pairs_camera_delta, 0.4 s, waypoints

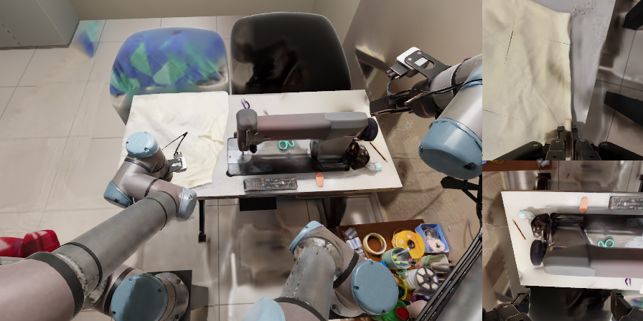R 358 -121 592, -1 -2 100, -100 6 -1, 88. L -263 105 911, -2 48 88, 28 84 -46, 9. Camera 889, 0 -48 -88

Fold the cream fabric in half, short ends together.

R: grip=+1 | L: position x=+0 y=-76 z=-83 rotation rx=-1.7 ry=-4.4 rz=+4.7 grip=-9
